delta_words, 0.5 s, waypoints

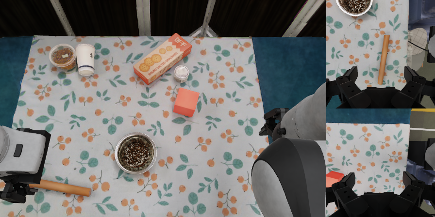R 237 522 100, 1 100 -2, 3 -2 -100, 85. L -277 581 73, 3 100 -5, -4 -5 -100, 85. Camera 831, 2 93 36, 100 -2 0

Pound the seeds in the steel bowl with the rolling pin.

L left 28 down 74 near 13 tipnear 2 cw 3 tipleft 1
